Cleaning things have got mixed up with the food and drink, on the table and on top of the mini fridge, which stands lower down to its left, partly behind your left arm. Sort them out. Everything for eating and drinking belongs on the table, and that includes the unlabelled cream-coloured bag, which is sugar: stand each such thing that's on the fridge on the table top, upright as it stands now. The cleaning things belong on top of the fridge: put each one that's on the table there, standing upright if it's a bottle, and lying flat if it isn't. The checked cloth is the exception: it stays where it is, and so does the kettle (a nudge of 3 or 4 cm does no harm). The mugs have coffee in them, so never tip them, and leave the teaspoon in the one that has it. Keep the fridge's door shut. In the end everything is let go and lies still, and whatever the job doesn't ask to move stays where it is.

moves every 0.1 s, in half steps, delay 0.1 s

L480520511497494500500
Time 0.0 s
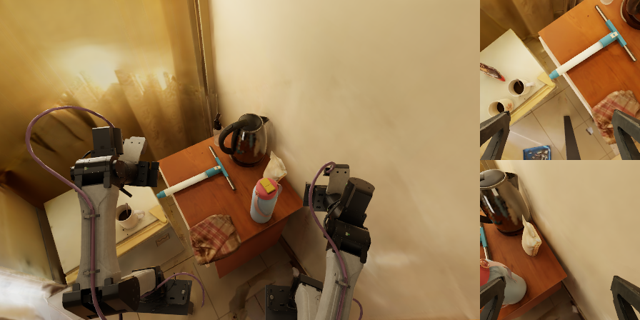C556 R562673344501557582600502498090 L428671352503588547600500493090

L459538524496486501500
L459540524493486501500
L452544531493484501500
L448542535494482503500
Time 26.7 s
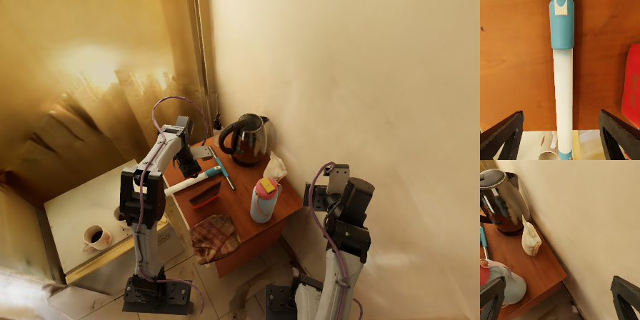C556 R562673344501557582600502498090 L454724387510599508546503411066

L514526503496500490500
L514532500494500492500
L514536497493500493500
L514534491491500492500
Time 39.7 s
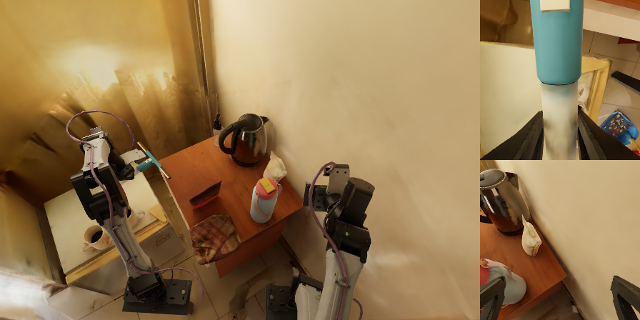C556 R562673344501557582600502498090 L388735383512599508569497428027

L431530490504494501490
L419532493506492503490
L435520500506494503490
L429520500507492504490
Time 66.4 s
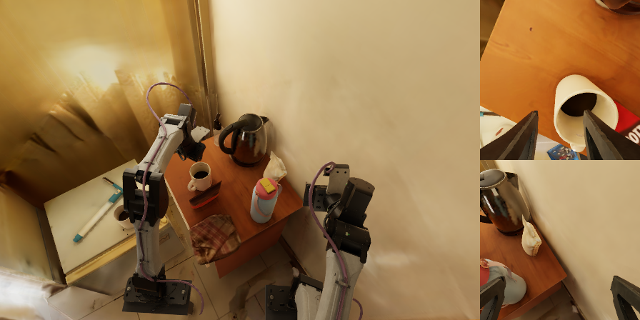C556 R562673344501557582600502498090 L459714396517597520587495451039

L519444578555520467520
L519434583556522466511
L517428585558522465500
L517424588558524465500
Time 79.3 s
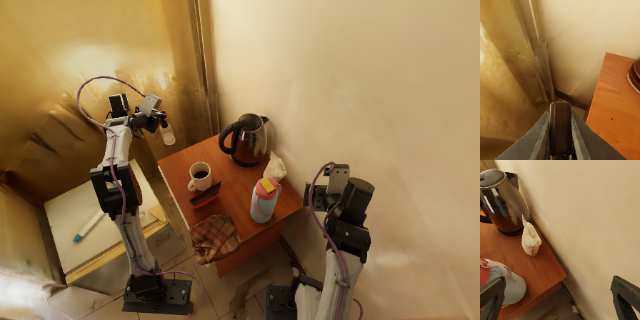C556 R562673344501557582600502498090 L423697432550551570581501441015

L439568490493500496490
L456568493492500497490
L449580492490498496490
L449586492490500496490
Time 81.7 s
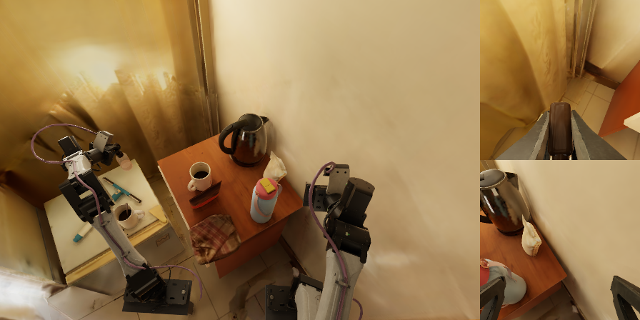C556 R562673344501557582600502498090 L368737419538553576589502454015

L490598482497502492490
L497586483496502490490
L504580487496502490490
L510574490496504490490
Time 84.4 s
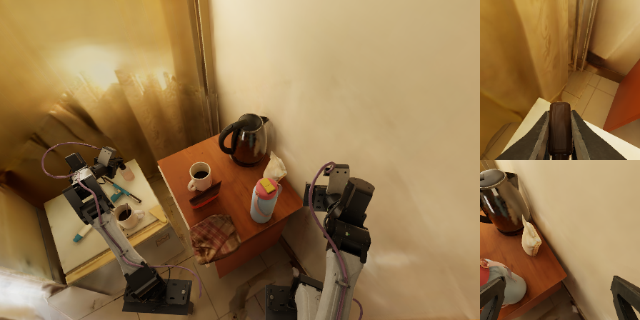C556 R562673344501557582600502498090 L365758417539551576588501453015

L507514493494500494490
L507514493494500494490
L507514493494500494490
L508514494494500494490
L507514493496500496490
L506514494496500496490
L506514494496500496490
L506514494496500496490
L506514494496500496490
L506514494496500496490
L506514494494500497540
L506514494494500497540
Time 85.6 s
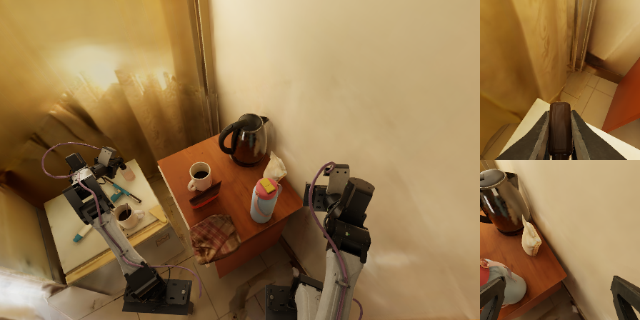C556 R562673344501557582600502498090 L366758417540551576588500453024

L504512496494498497535
L500506497497498500508
hold
hold
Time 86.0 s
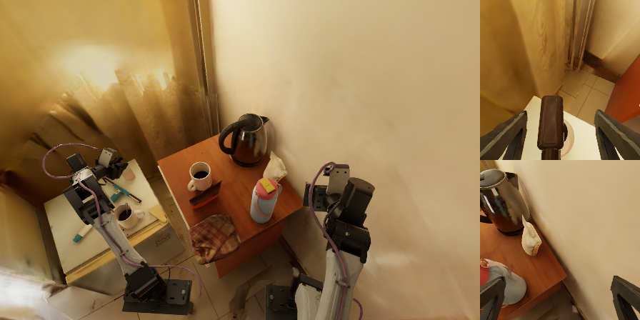C556 R562673344501557582600502498090 L366759416541552575588498453059

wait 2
L487478479
L477454458
L470422434494500506500
L453380419496500513500
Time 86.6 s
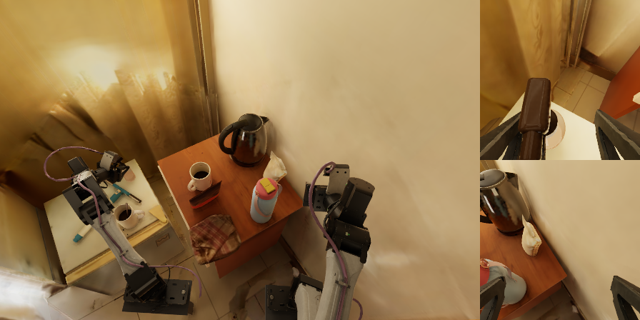C556 R562673344501557582600502498090 L367762410543555572588492454059

L457374418492500523500
L477400415484502527500
L497444412476504527500
L511484407468504527500
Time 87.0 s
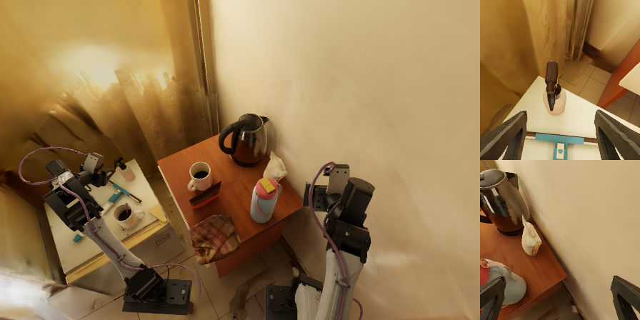C556 R562673344501557582600502498090 L360746398536561571590499456059

L514504401462504527500
L508500409465502527500
L500496412468502530480
L493496411468502533480
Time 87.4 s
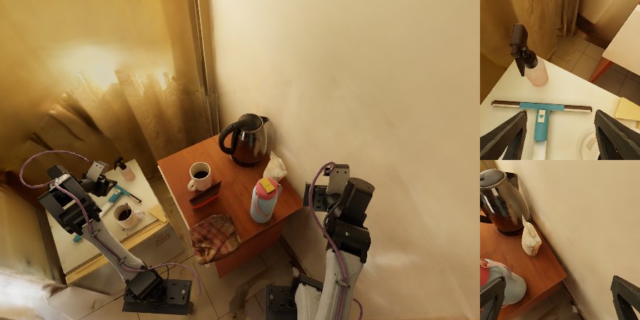C556 R562673344501557582600502498090 L365750384532575558589498454051

L494498415469502531489
L496508414468502530500
L498516414469500528500
L497520415469500528500
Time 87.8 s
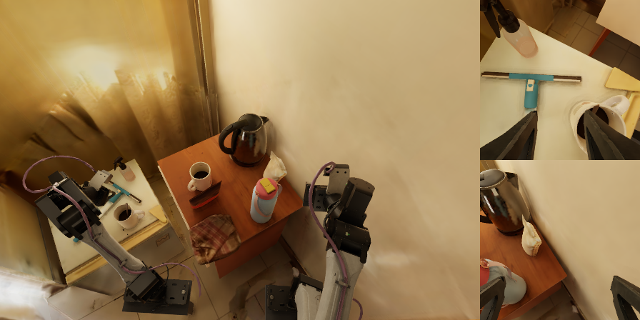C556 R562673344501557582600502498090 L368754372525586545589499454040

L487508439479502527500
L480508460483502525500
L479510476487502524500
L484514479487502521500
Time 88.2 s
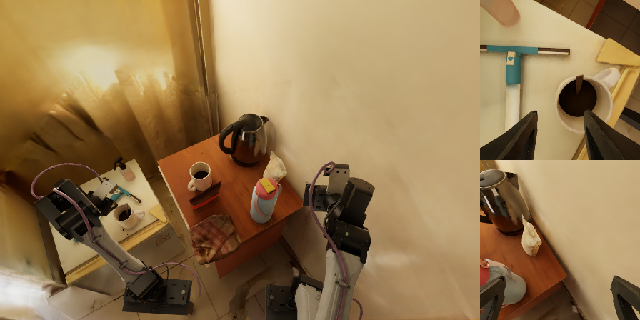C556 R562673344501557582600502498090 L369759363519592535589500454040

L489514480489502517500
L489508486492502514500
L491508492494502511500
L494510497494502508500
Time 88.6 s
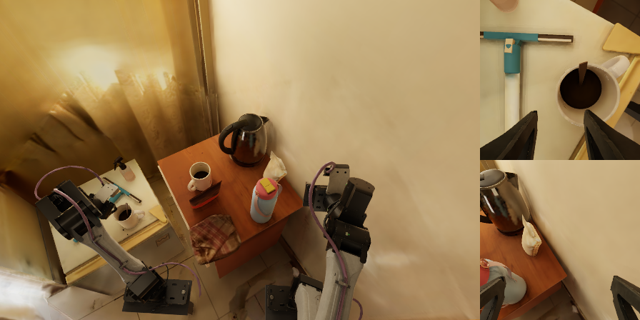C556 R562673344501557582600502498090 L367762362514593533589503455040

L499514499496502507500
L503518500494502506500
L506524500494502503500
L508528497493502501500
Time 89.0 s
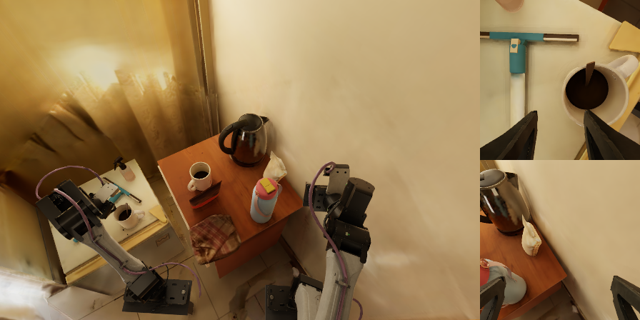C556 R562673344501557582600502498090 L367763363512593534589505454040

L507524496493502501500
L504514496493502501500
L501508496494500503500
L501506496494500503500
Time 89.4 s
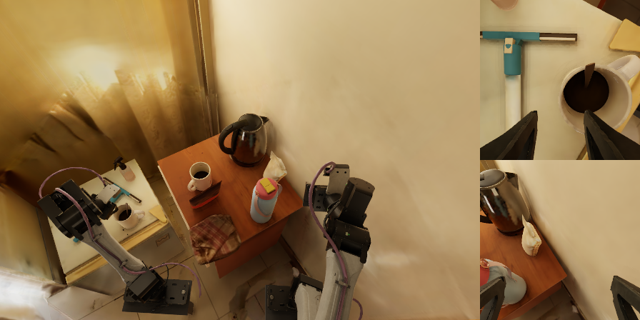C556 R562673344501557582600502498090 L367765363512594533589505454040

L501506496494500503500
L503506494494500503500
L503506494493500501500
L504506493493502501500
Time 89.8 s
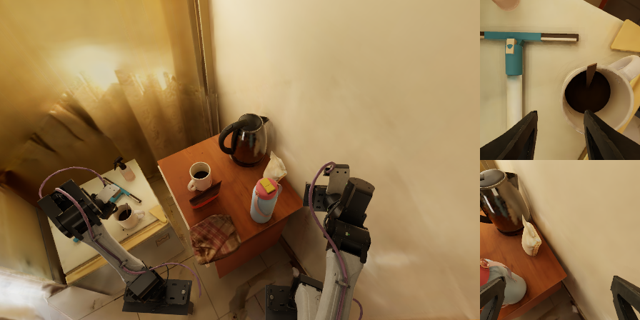C556 R562673344501557582600502498090 L367765363512593534589505454040

L504506493493502501500
L504506493493502501500
L504506493493502501500
L504506493493502501500
L506504494493502501500
L506504494
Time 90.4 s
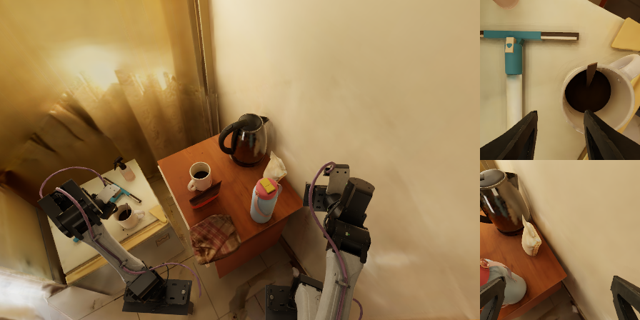C556 R562673344501557582600502498090 L367766363511594532588505454040

L501502496
hold
hold
hold
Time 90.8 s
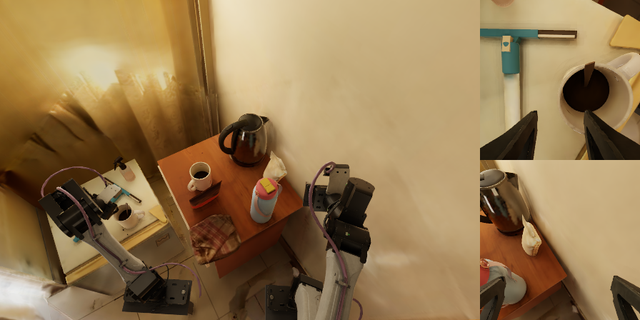C556 R562673344501557582600502498090 L368766362511595531588505453040

hold
hold
hold
hold
hold
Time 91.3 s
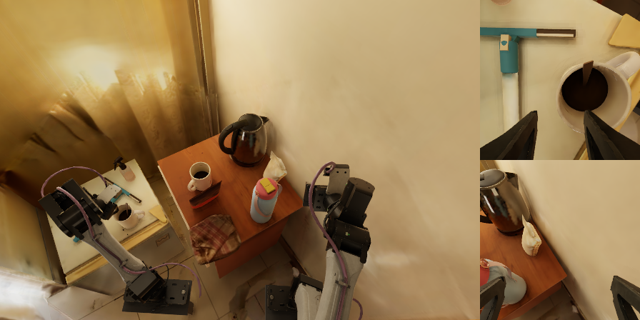C556 R562673344501557582600502498090 L368766362511595530588504453040

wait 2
L500514497500484500500
L499528496500468500500
L500546500500466500500
L501554507500472500500
